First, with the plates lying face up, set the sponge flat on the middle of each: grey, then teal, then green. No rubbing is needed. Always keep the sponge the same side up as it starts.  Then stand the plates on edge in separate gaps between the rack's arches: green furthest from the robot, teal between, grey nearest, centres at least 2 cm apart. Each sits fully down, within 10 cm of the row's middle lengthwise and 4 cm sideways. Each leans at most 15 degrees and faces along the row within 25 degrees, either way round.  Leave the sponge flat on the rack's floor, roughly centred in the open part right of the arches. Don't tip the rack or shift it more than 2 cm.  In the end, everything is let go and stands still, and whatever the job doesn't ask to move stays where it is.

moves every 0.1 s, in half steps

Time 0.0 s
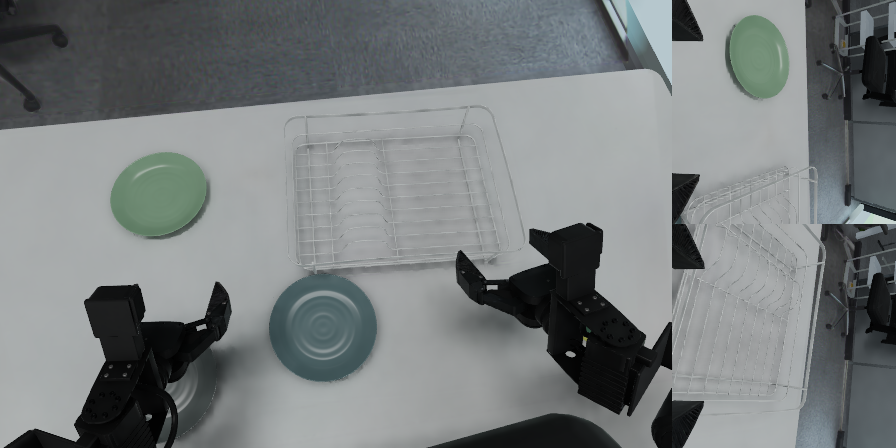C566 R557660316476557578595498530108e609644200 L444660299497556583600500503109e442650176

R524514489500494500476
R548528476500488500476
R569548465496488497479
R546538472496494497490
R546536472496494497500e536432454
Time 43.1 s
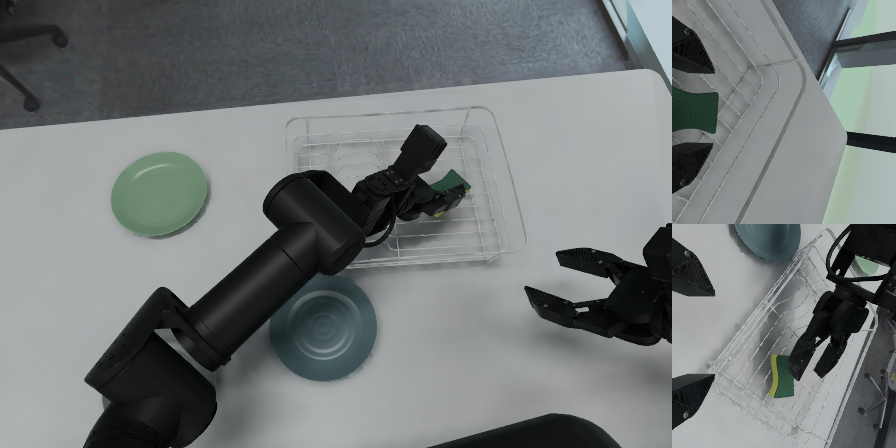C566 R574660302451570551572501569071e640549225 L548678353565554554567494426055e451634257

L440396494486474482464
L430406493485472478483
L425446490485476480493e449512471
L422478492488480484500e446510469
L420496491489482488500
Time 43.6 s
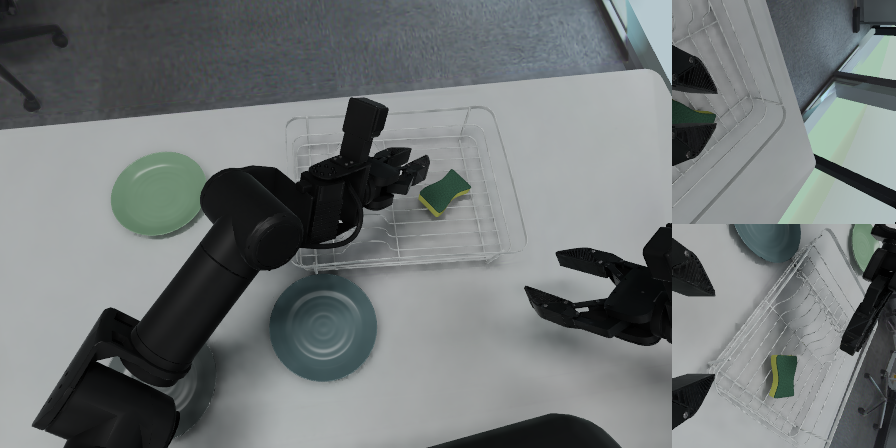C566 R574660302451570551572501569071e640549225 L531662351561551560578474443029e440637250

L452496494493488491500
L452504494493488491500
L443508488491486489500
L423514490489482488500
L444510493493488493500
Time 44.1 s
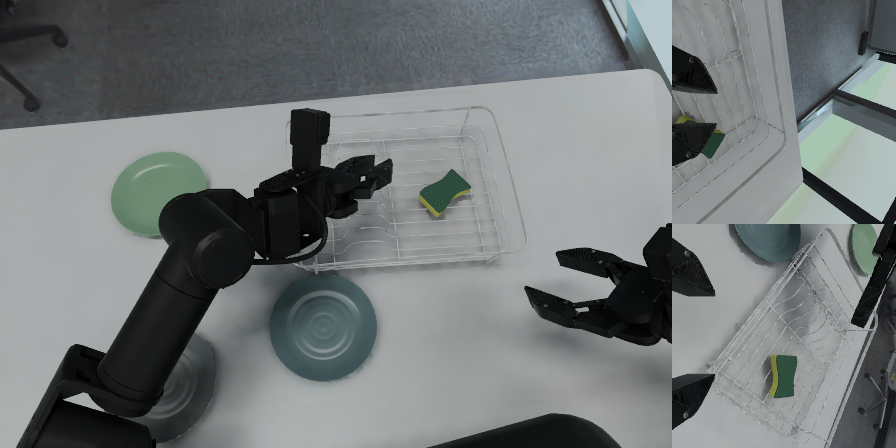C566 R574660302451570551572501569071e640549225 L517663348558550564581463455029e433641242

L444510493493488493500
L437508490491486489500
L423514490489482488500
L444512493493488491500
L446510493493488491500
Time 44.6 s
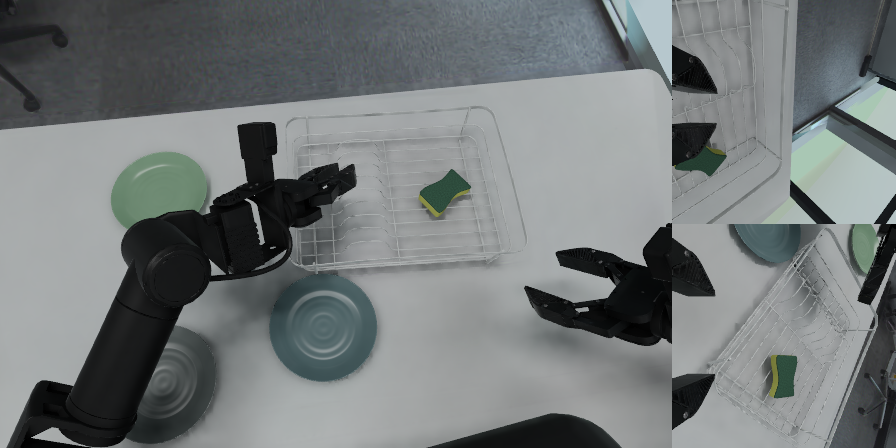C566 R574660302451570551572501569071e640549225 L503665346556550567582453466029e428643233

L437510490489486488500
L423514490489482488500
L442510494493486493500
L445512491493488493500
L437510490491486489500
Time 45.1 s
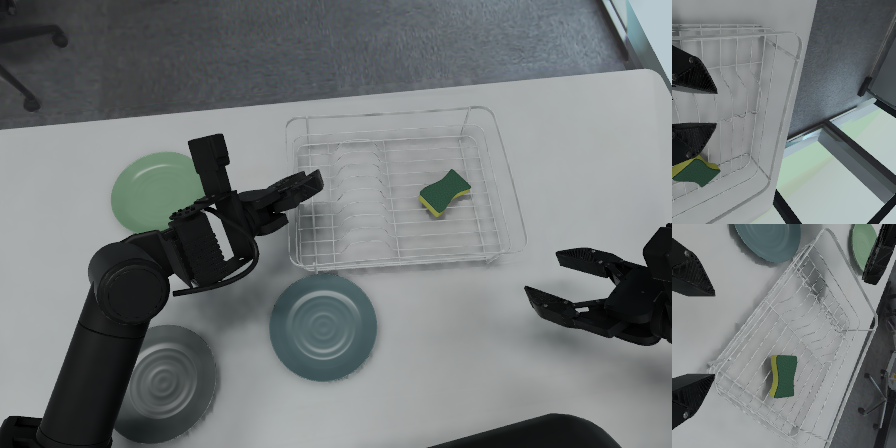C566 R574660302451570551572501569071e640549225 L488667344552549569580444480029e423643226

L421516489489482488500
L444512493491488493500
L444512493491488493500
L435510489491484489500
L419516489489482488500
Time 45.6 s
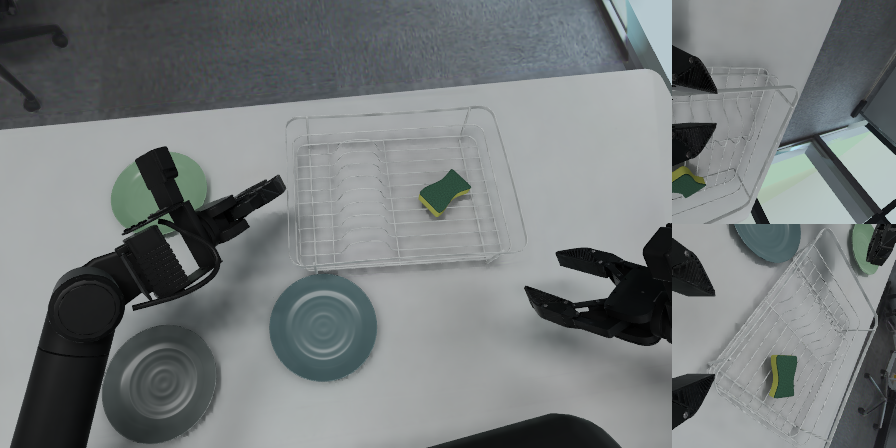C566 R574660302451570551572501569071e640549225 L472669342549550572576435494029e420643218

L443516490491488493500
L443514492491488493500e498502482
L437512488489486488500e499504478
L423514490489482488500
L445512491493486493500
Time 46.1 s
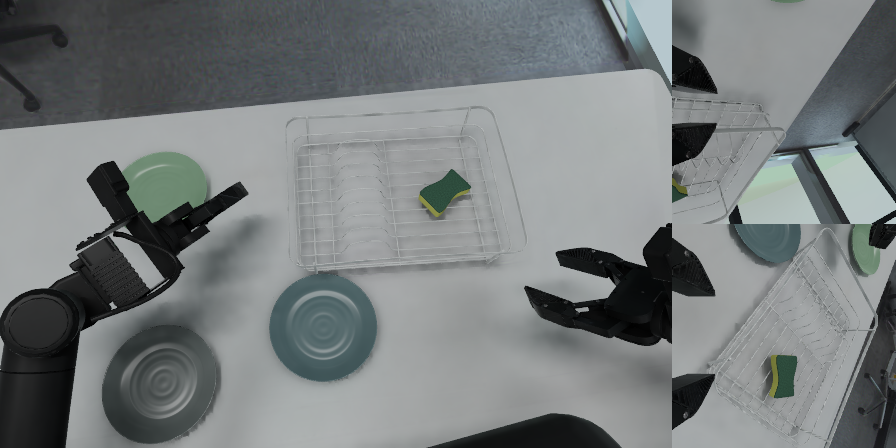C566 R574660302451570551572501569071e640549225 L457671339544552573570429508029e418643213

L443514490491486493500
L435514489489486488500
L419516489489484488500
L443512490493488493500
L445512491491488493500
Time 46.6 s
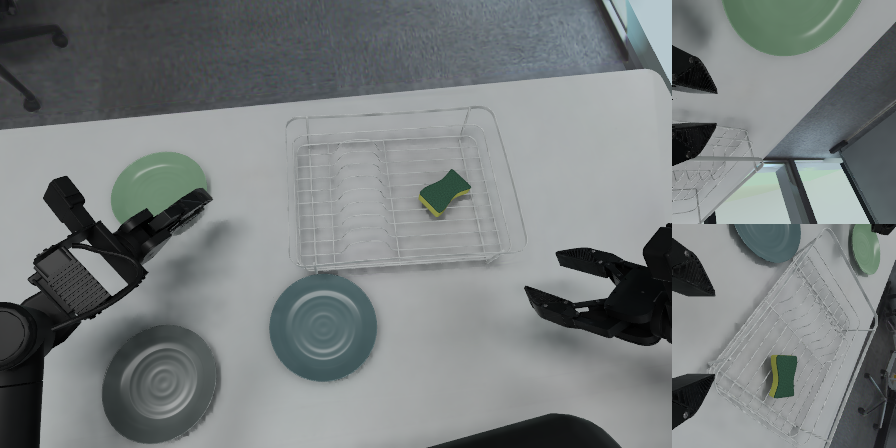C566 R574660302451570551572501569071e640549225 L443673337541553574562424521029e415641210

L437512488489486488500
L419516487489482488500
L443514490493486493500
L445514491491488493500
L437512488489486488500
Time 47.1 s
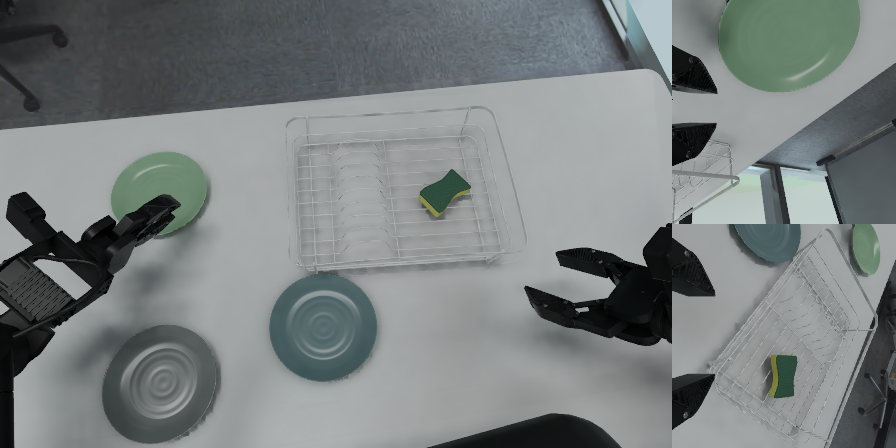C566 R574660302451570551572501569071e640549225 L428675334537555575551421533029e412640208

L421514487489482488500
L444510493493488493500
L449524491491486491500
L443532490489484488500
L435540489487482488500
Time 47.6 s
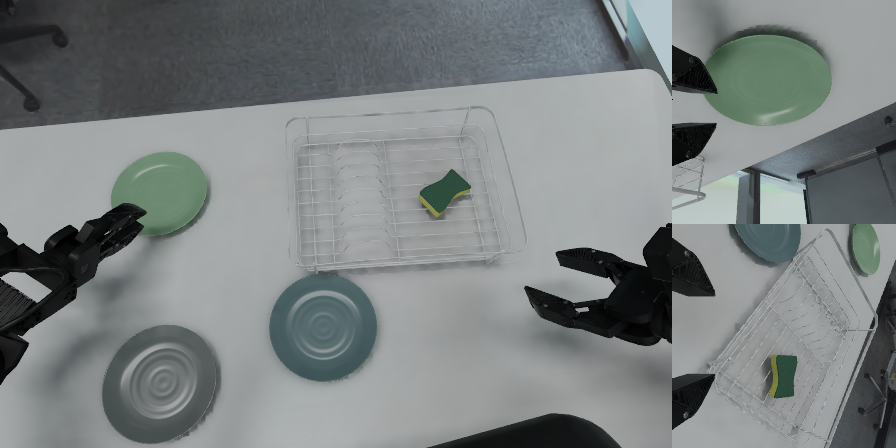C566 R574660302451570551572501569071e640549225 L413681332533558575538420546029e411638207

L455526492491488491500e503502508
L470526496493490493500e509506509
L480530499495490491500
L482536498495490493500
L486530498495492495500
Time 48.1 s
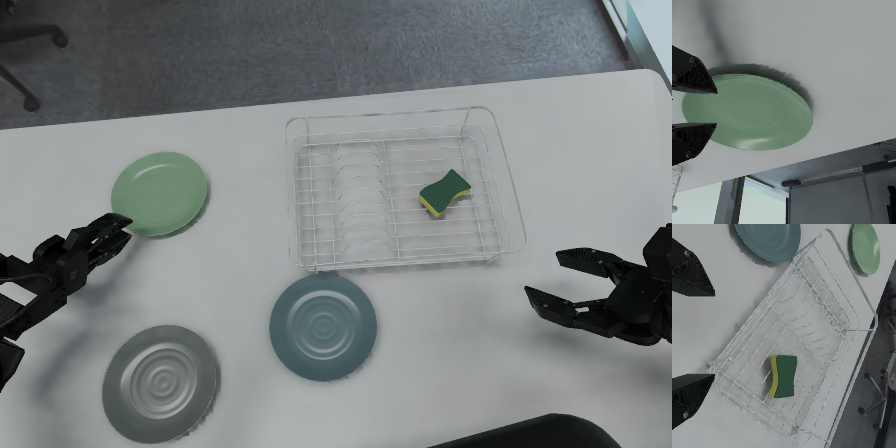C566 R574660302451570551572501569071e640549225 L406688331530560574528420553029e411639209

L490524499495494495500
L492518499497496496500
L494516497
L496516497496498497500
L496518497496496497500
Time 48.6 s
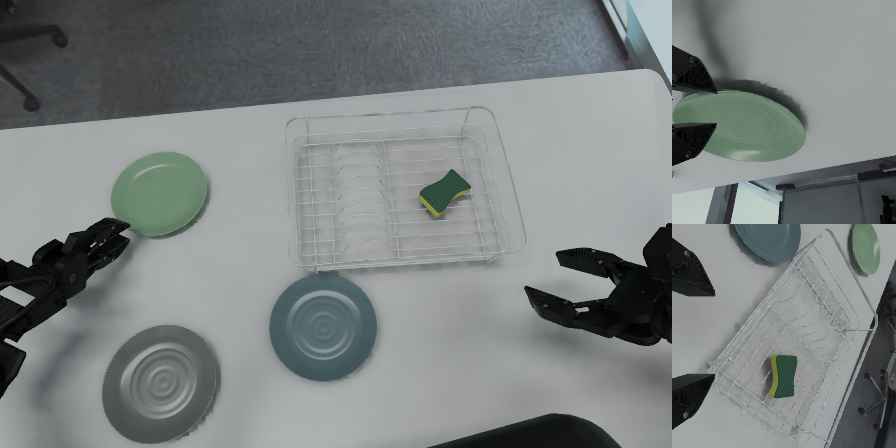C566 R574660302451570551572501569071e640549225 L403691331529561574524421556029e412639210

L496516499
L498514498498498498500
L500510498
L502504500
L504502501
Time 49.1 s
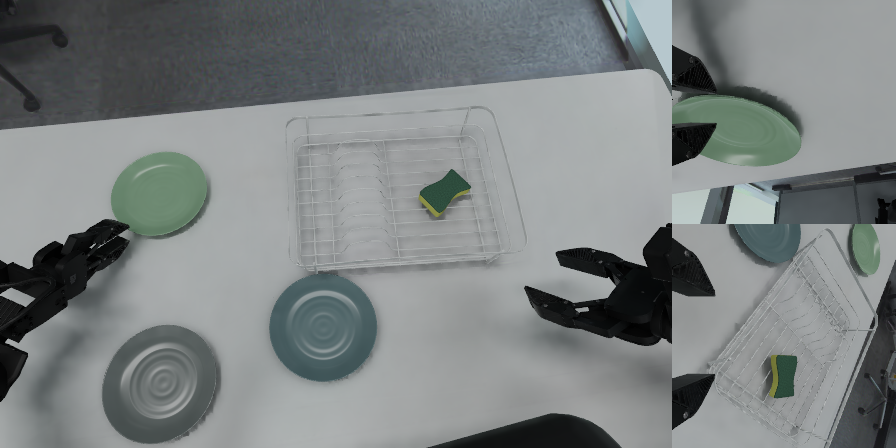C566 R574660302451570551572501569071e640549225 L402693331528561574523421557029e412639210

L504504499
L504504499
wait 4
L502506502
L501510504
L501508506
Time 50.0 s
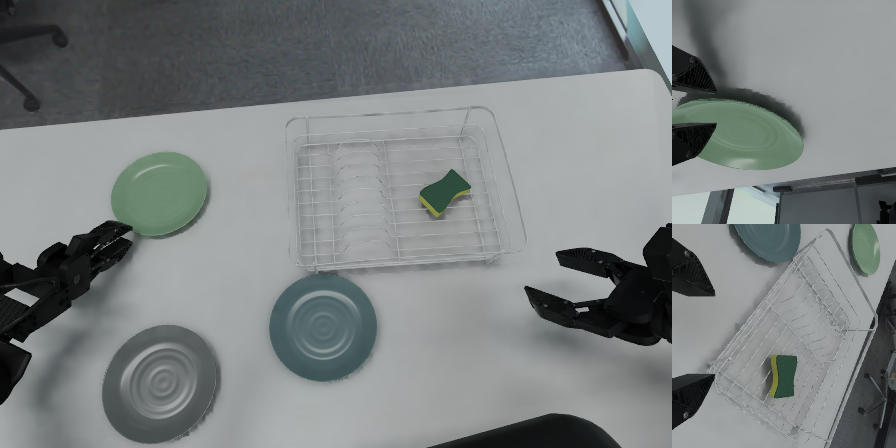C566 R574660302451570551572501569071e640549225 L403695331528562573522421557029e412639211

L501508508
L503510508
L501508506
L501508506
L499510506
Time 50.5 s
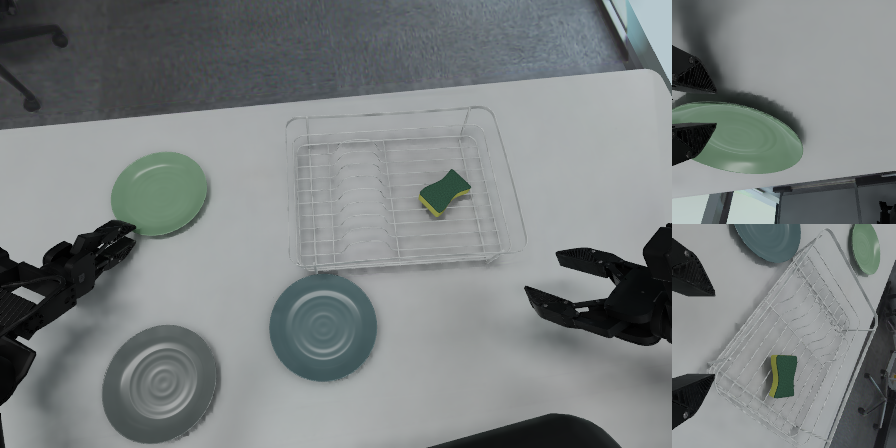C566 R574660302451570551572501569071e640549225 L404697332529562573523421557029e413639213

L501508504
L499508504
L499510504
L500514502
L500514502
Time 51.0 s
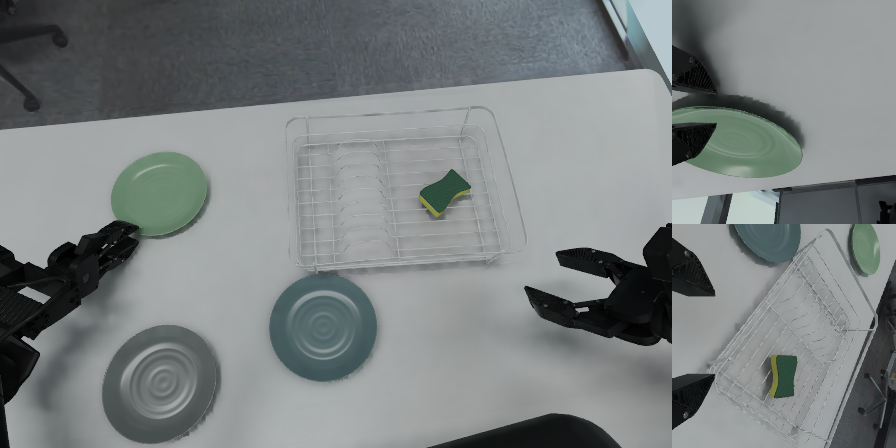C566 R574660302451570551572501569071e640549225 L404699333529561574522421557029e413639214

L500516500
L500500500500500500500
L500500500
hold
hold
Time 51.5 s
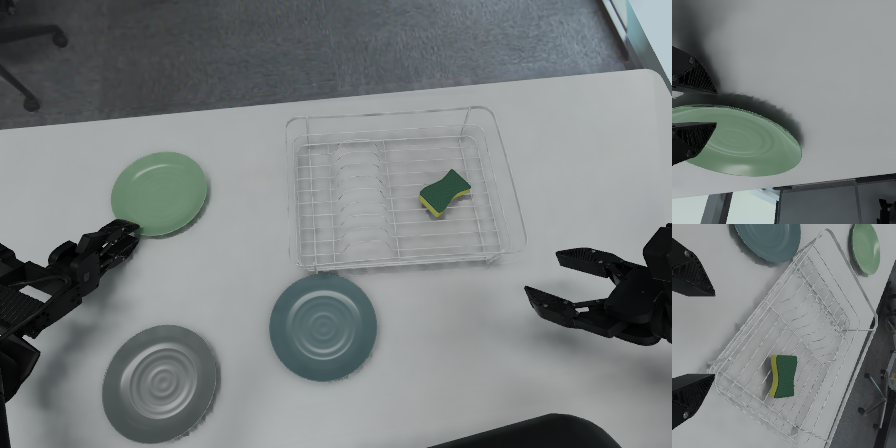C566 R574660302451570551572501569071e640549225 L404699334529561574522420556028e413639215

L501502506
L504502513
L506500515
L504500513
L502502512
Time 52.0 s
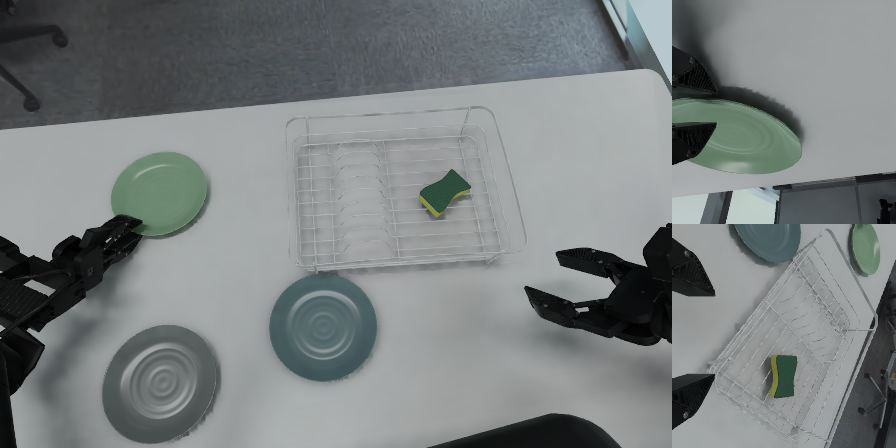C566 R574660302451570551572501569071e640549225 L405699336529561574522420556028e414639217

L504502515
L504500513
L503500506
hold
hold
hold
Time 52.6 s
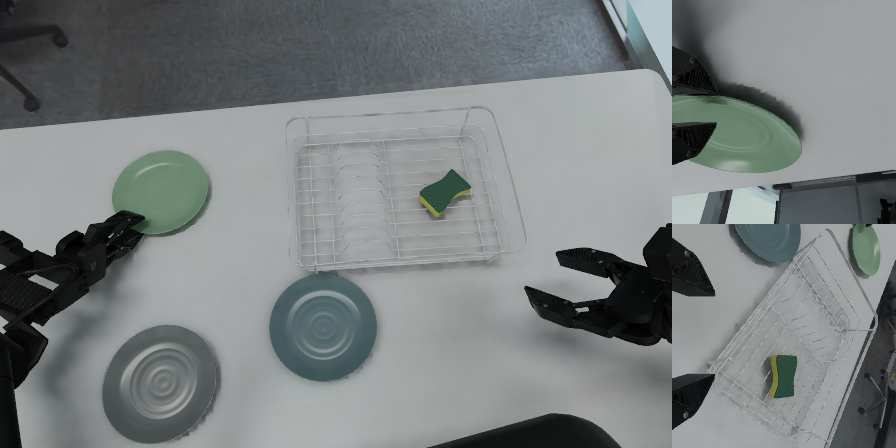C566 R574660302451570551572501569071e640549225 L406699338529561574522420556028e414639219

L500502502500500500472
L500502500500500500472
L500498502502500500481
L500496502
hold
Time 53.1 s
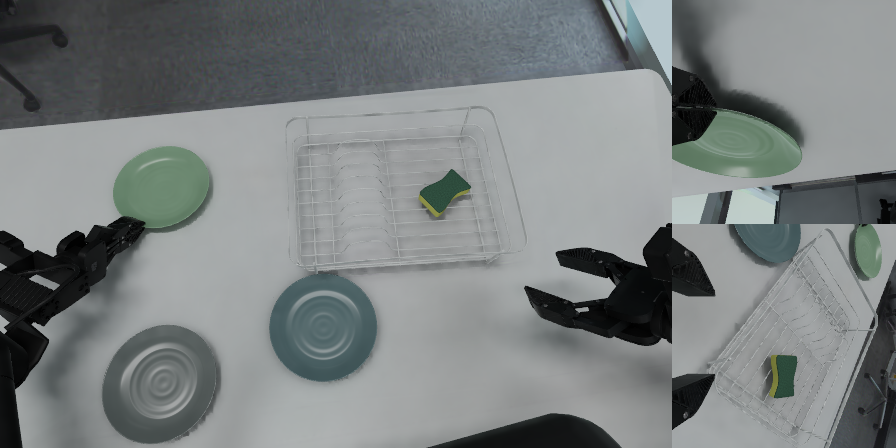C566 R574660302451570551572501569071e640549225 L406700338529561574522421556003e414639218

hold
L514470504509510509498
L527440508518518519498
L533426508523522523498
L533428506521522525498
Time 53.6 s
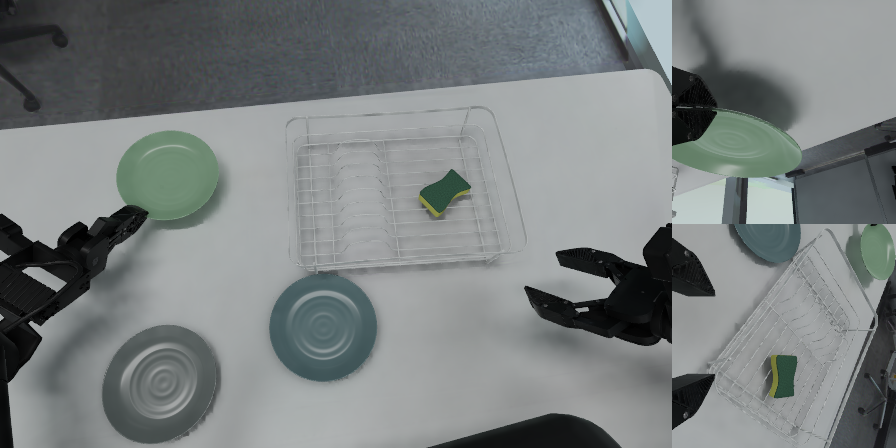C566 R574660302451570551572501569071e640549225 L411689340530555577539418543003e412639215

L533430506521522525498
L533426508523524523498
L533428506521524525498
L533428508521522525498
L539428509521524523498
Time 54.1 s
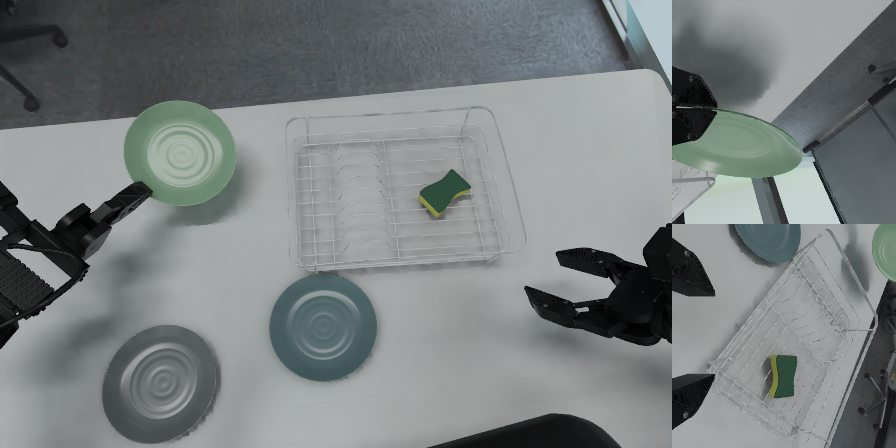C566 R574660302451570551572501569071e640549225 L420671342535547581562424517003e408635212

L537432507521524525498
L539434509521522525498
L543436512523522523498
L547444512523524523498
L549448513521524525498
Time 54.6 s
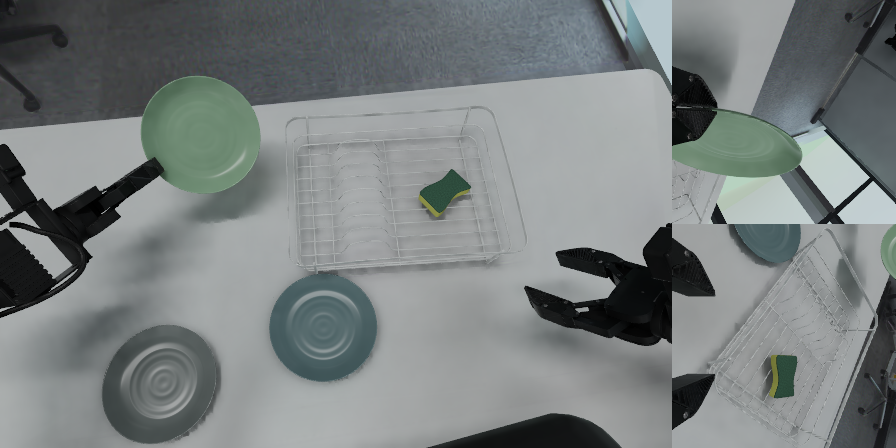C566 R574660302451570551572501569071e640549225 L430656345543540581578438490003e405632212

L552456515521522525498e500496518
L556460518523522523498e502498518
L564468519521524523498
L566474519521524523498
L570480519521524523498
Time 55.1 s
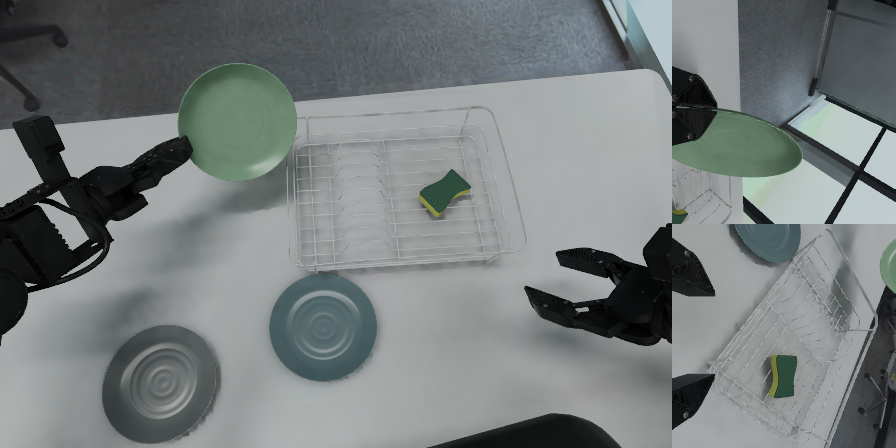C566 R574660302451570551572501569071e640549225 L444648349551535579584461464003e405630217

L574488520521524523498
L578492521521524523498
L578496521521522523498
L553498513512514514498
L553498513512514514498
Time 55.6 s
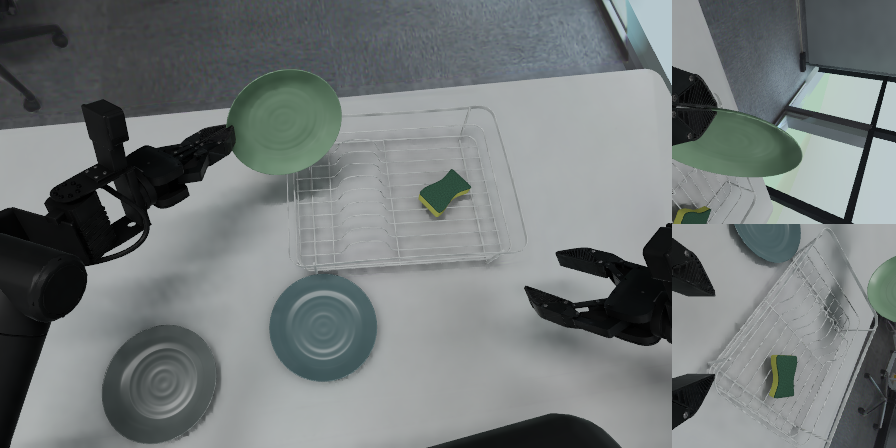C566 R574660302451570551572501569071e640549225 L460647354557533575582483445003e407631224

L560498520518518519498
L553498513513516512498
L548500515512514514498
L556500522517518520498
L553500513512516514498
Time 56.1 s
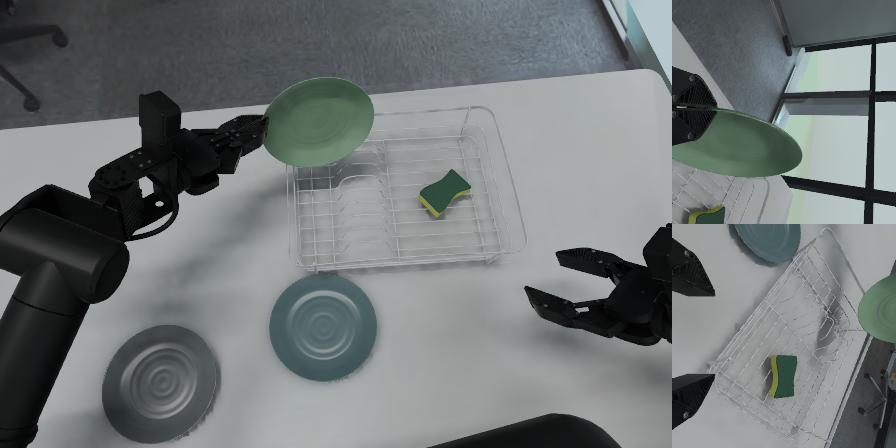C566 R574660302451570551572501569071e640549225 L473647358564532570574503432003e410631231

L549502513512514514498e521508525
L550504515516514516498e523508525
L555502509513514512498
L540510503509510509498
L532512502509508509498
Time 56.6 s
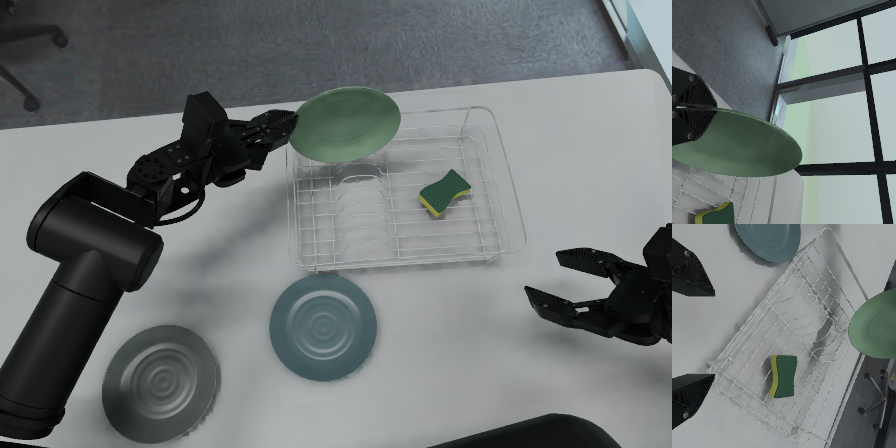C566 R574660302451570551572501569071e640549225 L484649360567532567565518426003e414632236

L531514498507508507498
L524510499505506507498
L518508500503506504498
L518506500503504504498
L514506502503504504498
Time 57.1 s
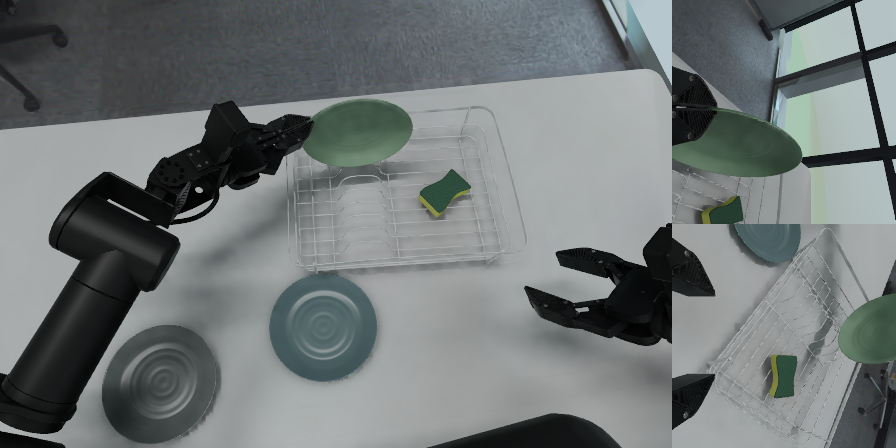C566 R574660302451570551572501569071e640549225 L489651360569533565560524424003e416632237

L516506500504504503498
L514504502504504503498
L512506500
L506502501
hold
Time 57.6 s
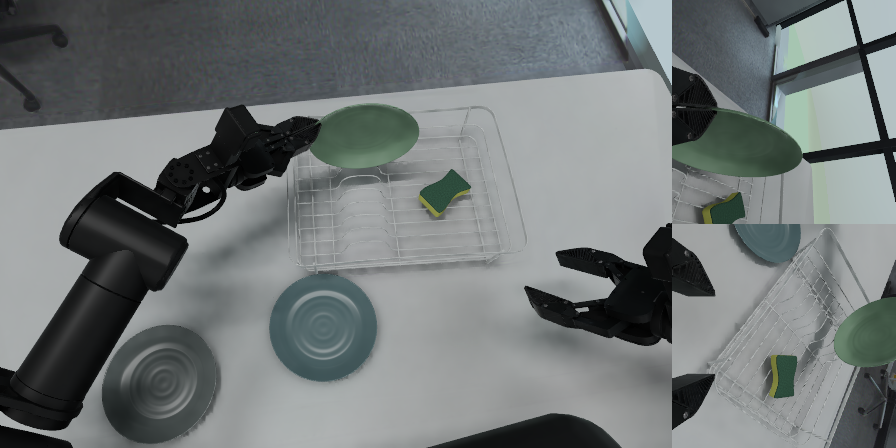C566 R574660302451570551572501569071e640549225 L492652360570533564558526423003e417633238

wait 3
L500504500
L500512500502500502498
L500514498
L502516498
L500516498
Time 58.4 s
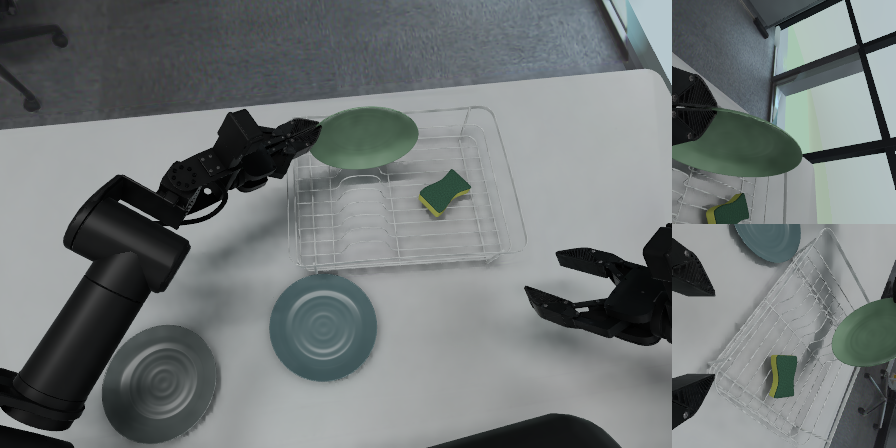C566 R574660302451570551572501569071e640549225 L492654360569533564558528423003e418633238

L500516498
L500516498
L500516498
L500516498
L501516496
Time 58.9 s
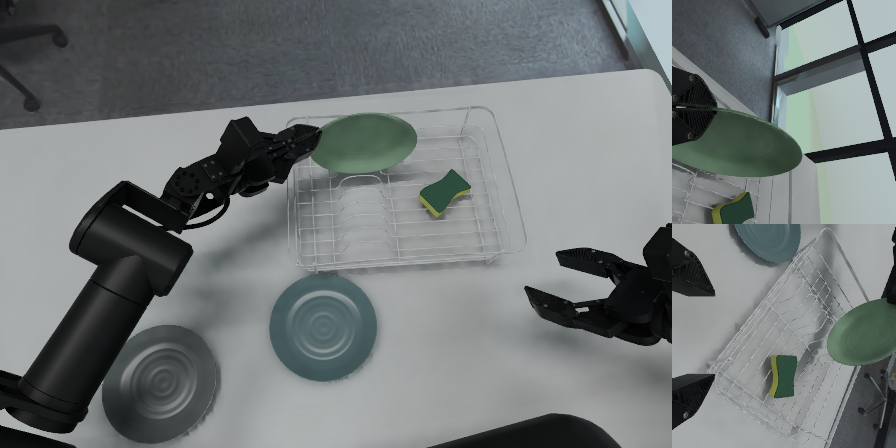C566 R574660302451570551572501569071e640549225 L492658359569533564558528423003e418634237

L501516496
L501516496
L500516498
L501516496
L501514496
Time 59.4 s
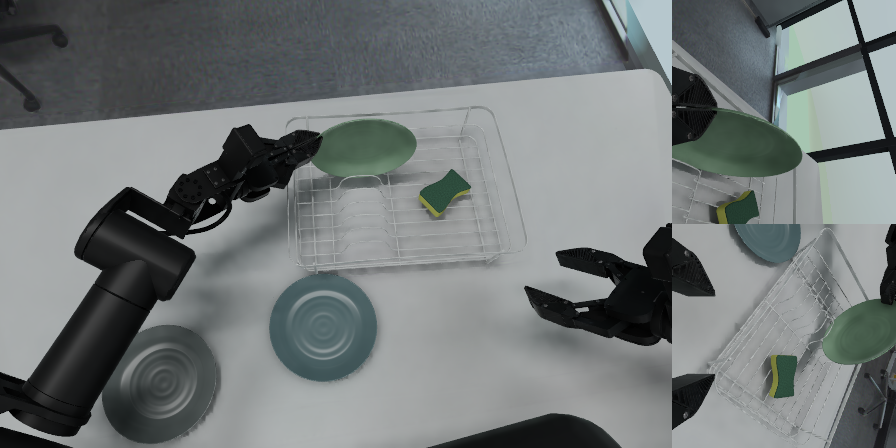C566 R574660302451570551572501569071e640549225 L492661359569533564558528423003e419635237

L501516496
L500516498
L499516496
L499516496
L498516498
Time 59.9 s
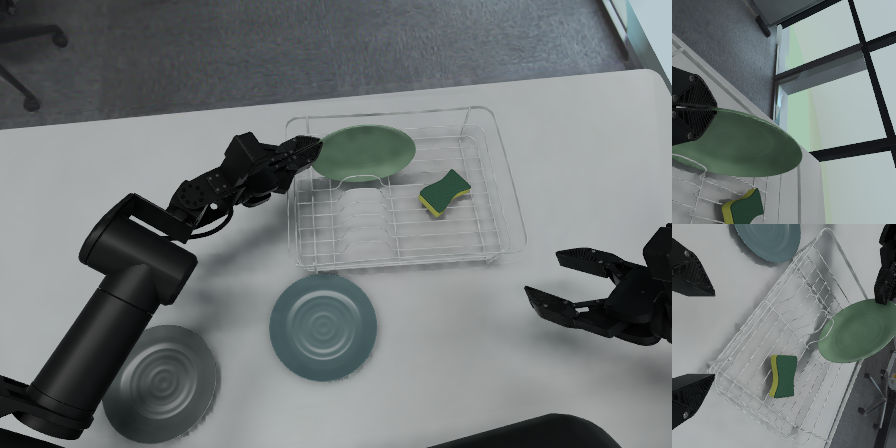C566 R574660302451570551572501569071e640549225 L492664358569533564558528423003e419636236

L500516498
L502514498
L500516498
L498516498
L500516498
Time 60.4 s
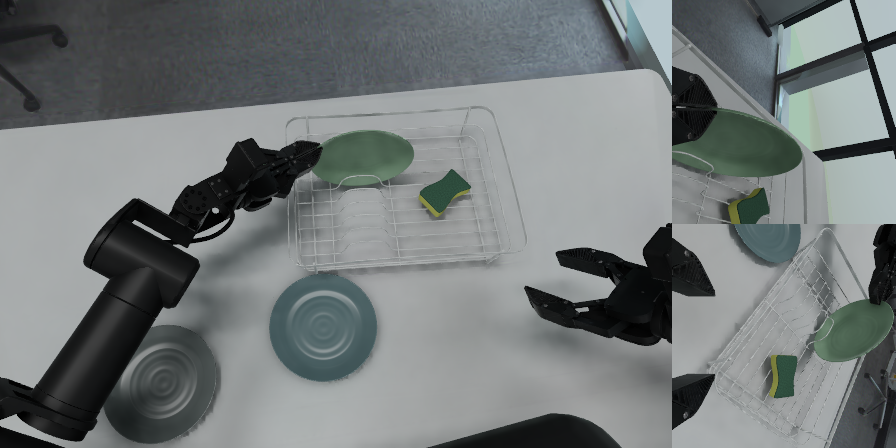C566 R574660302451570551572501569071e640549225 L492667358569533564558528423003e420636236

L500516498
L500516498
L500516500
L500516500
L500516498
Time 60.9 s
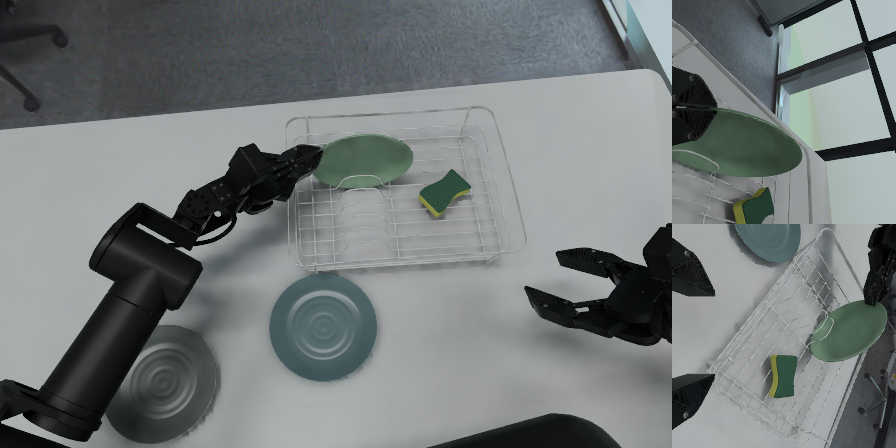C566 R574660302451570551572501569071e640549225 L492670358569533564558528423003e421637236

L500510498
L502504498
hold
hold
L500502500502502500526
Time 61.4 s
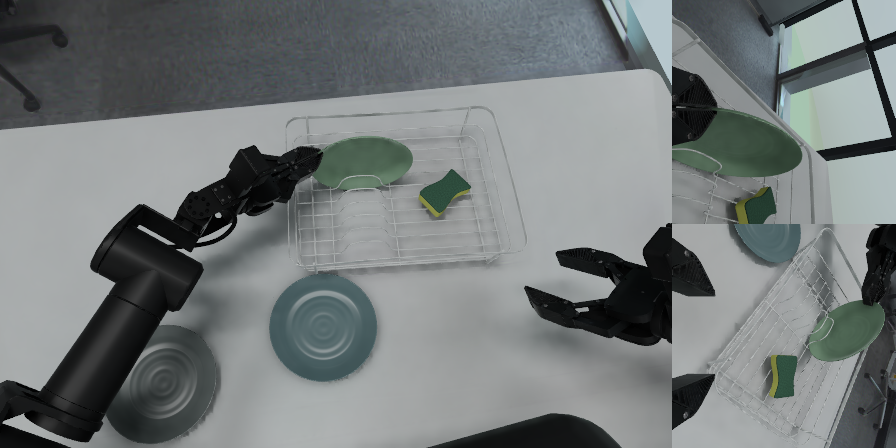C566 R574660302451570551572501569071e640549225 L492671358569532564558528423005e421637236

L500502500502502500526
L498504500500500502522
L500502498500500500509
hold
hold
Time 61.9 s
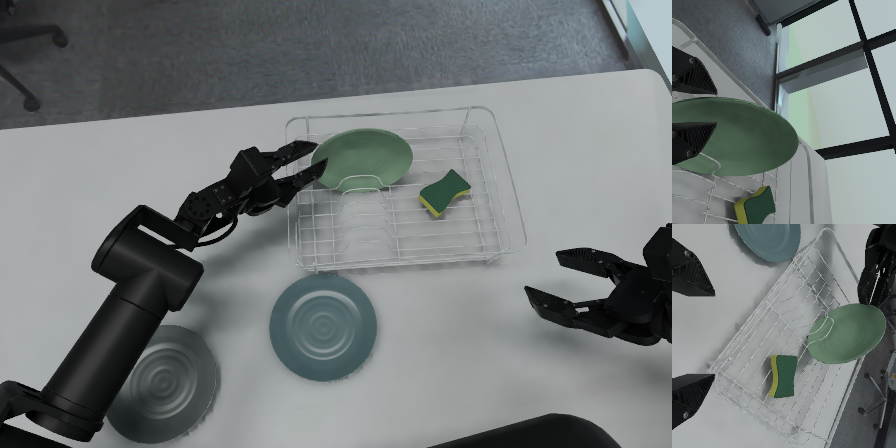C566 R574660302451570551572501569071e640549225 L492671358570532564558528423028e421637236

hold
hold
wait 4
R483510494491504505460 L472488496498500502500
R467520490485508510460 L445476491
R455522488482508512464 L428466492500496500500
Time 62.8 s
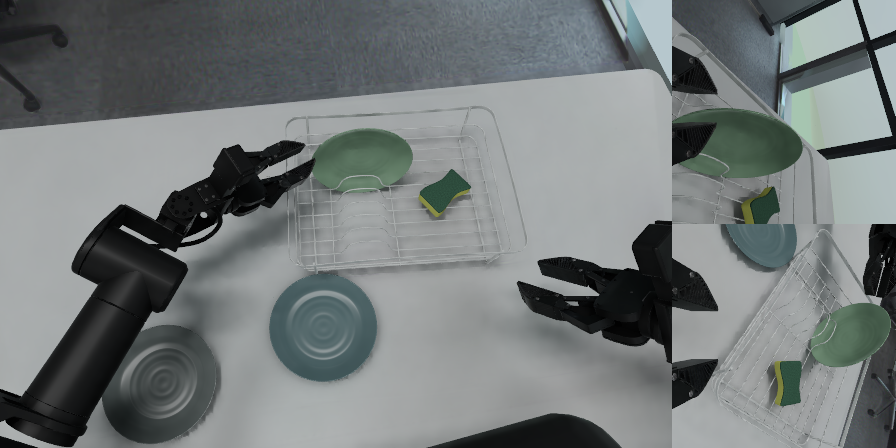C566 R570662300450572548575509566040e641552227 L485668357569533564558528423028e417635233

R457524486480510513482 L441474472496492499500
R455524488480510513493 L452484451492490501500
R457524488482508514500 L457488442490492503500
R459522488482508514500 L462490440490490503500
R461524489480510511500 L462490438490488501500
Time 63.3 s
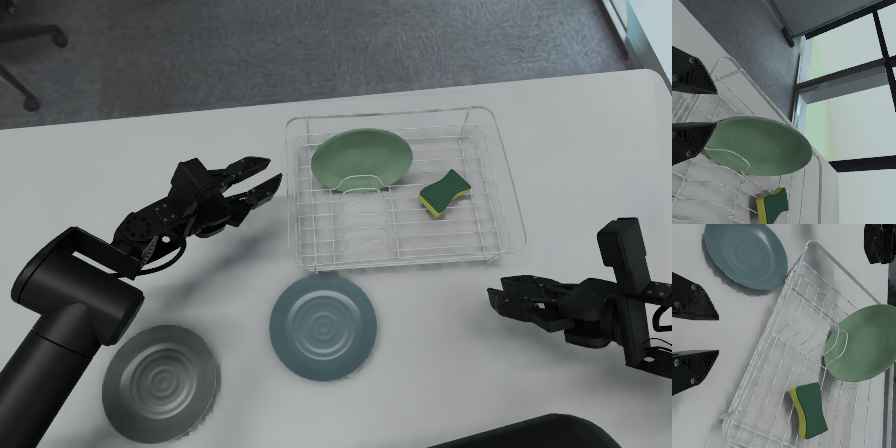C566 R560668297445573540578529556029e644562232 L473665345563539567565522427028e406630221

R459524488480510511500 L467494433488490500500
R457524490482510514500 L464496435488490502500
R459526488482510514500 L464492435490490503500
R461526489480510513500 L464492435488488502500
R461524489480510511500 L464496435488488502500e471456444
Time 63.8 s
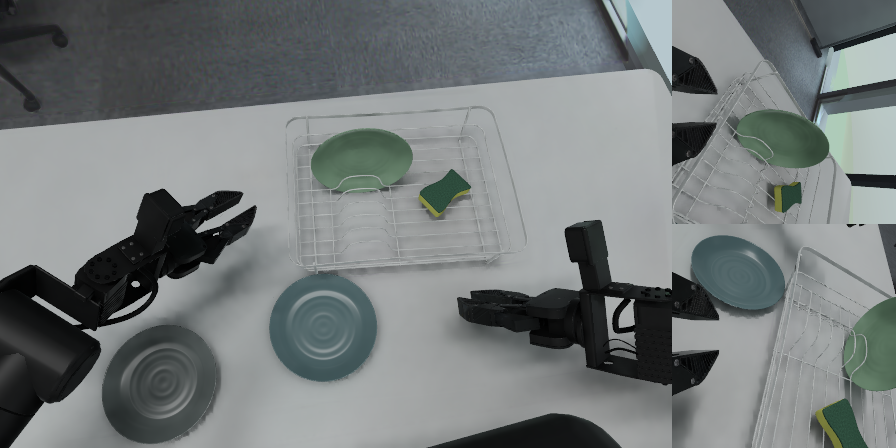C566 R550675294440573532578546542029e645574237 L463663329555547569572515432028e396619207

R461524491480510511500 L466494435490490503500e471450446
R459524488480510513500 L465496433488490500500
R459524488482510514500 L465496433488488502500
R459526486482510514500 L464498435488488502500
R461528487480510511500 L467498433488490502500
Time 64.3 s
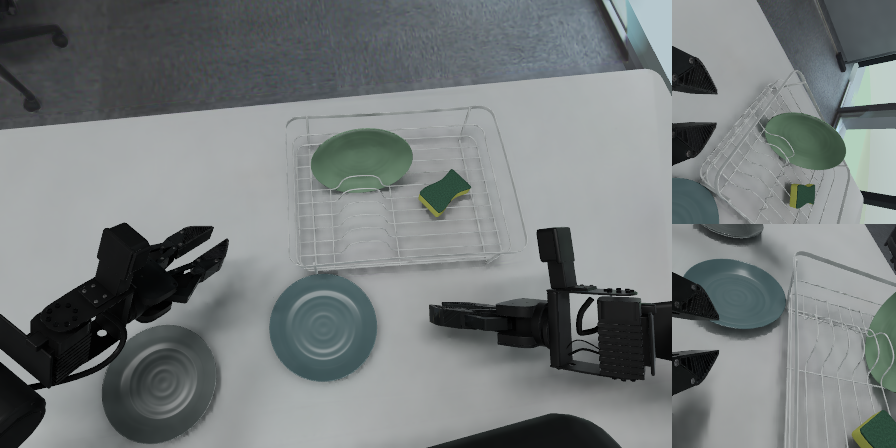C566 R539680291434571526575561526029e644587241 L454661313547554570579509440028e388597198

R461528487478510511500 L463502430485490504500
R459526486480510513500 L468512423483492506500
R461526487480510513500 L458516420481490506500
R462528485480510513500 L461502430486488502500
R461528487480510511500 L460494436488488502500
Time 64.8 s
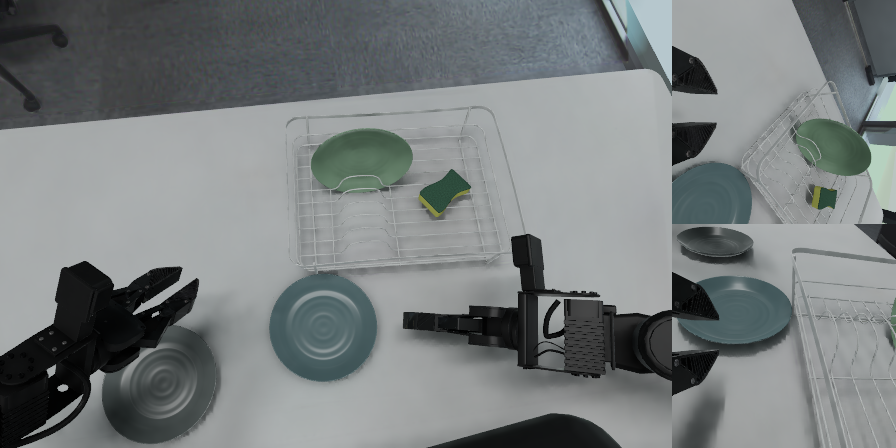C566 R529686288428567520569572508029e642599243 L445661297539563567584504447028e390557206

R464526485480510511500 L464496439488488502500
R477516491487506508500 L477498459492492501500
R481514491489506507500 L482498467494494501500
R481514493491506505500 L482498467494494501500
R481514489491504505500 L484496470494494501500
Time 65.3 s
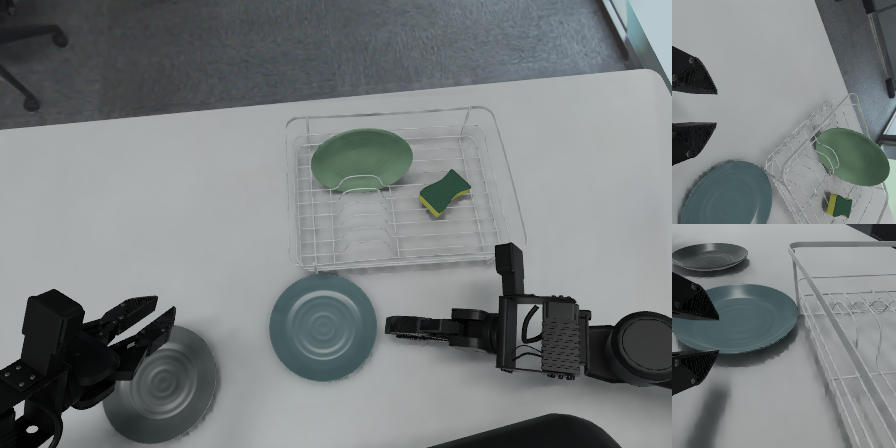C566 R523690287425564517564577496029e639606244 L439660287534568565588502452028e394547203

R487512492491504505500 L487498474496496499500
R491510495493504505500 L490498481496496499500
R491508495494502503500 L490500483
R493508495494502501500 L494498487
R492506497496502501500e495516493 L494498487498498500500
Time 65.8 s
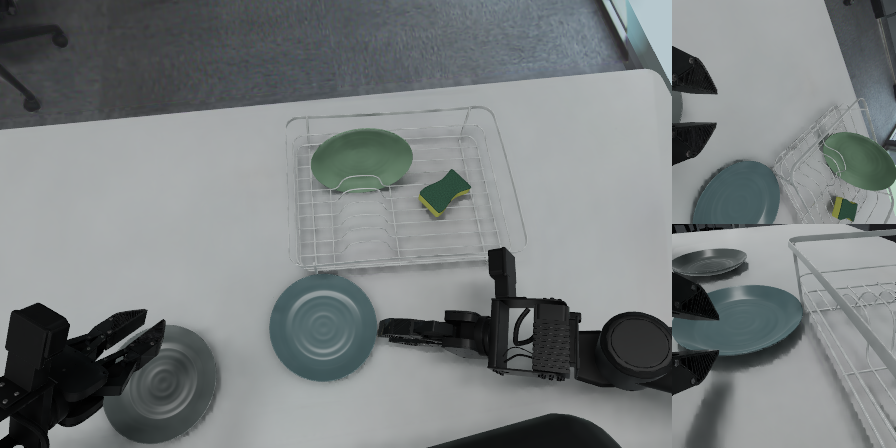C566 R520692286423562516561578491029e638609244 L436660282532570564589501454028e396543202

R492506497496502501500e497516492 L494498487
R493508495496502503500 L496498487496498499500
R496504497 L497500490
L499498496
hold
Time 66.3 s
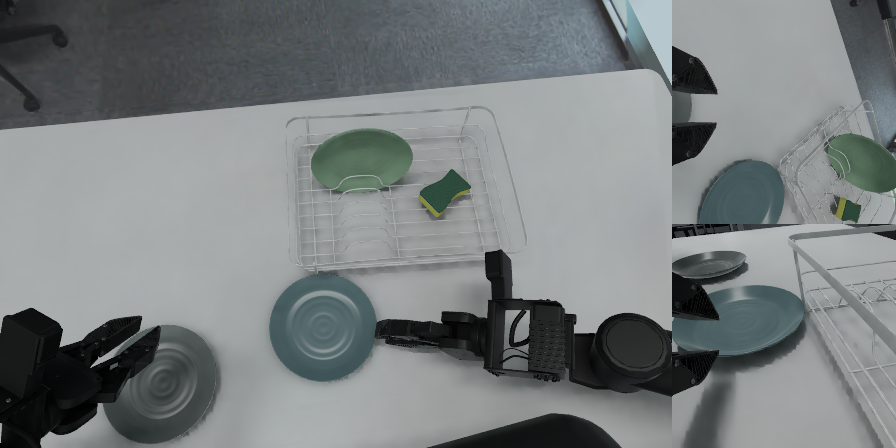C566 R519693285423561515560579488029e637612244 L435660280532571563589500455028e398541202

hold
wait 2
R498506500
R496510501
R494512499
R494512499
